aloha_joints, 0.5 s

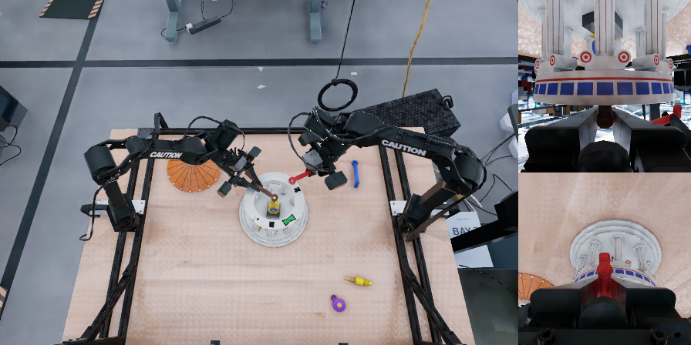R joints -28 92 78 -59 -17 -53, 118 -130 183, -13 38 -91, -88 -47 -7, 13. L joints 31 104 57 6 59 39, 81 29 152, -54 -76 -36, 82 -58 1, 13. Camera -265 1 1040, 41 3 -91, 1 -100 -2
[0.541, 1.821, 0.992, 0.100, 1.028, 0.680, 0.16, -0.486, 1.602, 1.368, -1.031, -0.290, -0.925, 0.16]

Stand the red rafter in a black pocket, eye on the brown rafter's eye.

[0.541, 1.821, 0.992, 0.100, 1.028, 0.680, 0.00, -0.429, 1.615, 1.418, -1.021, -0.318, -0.823, 0.00]
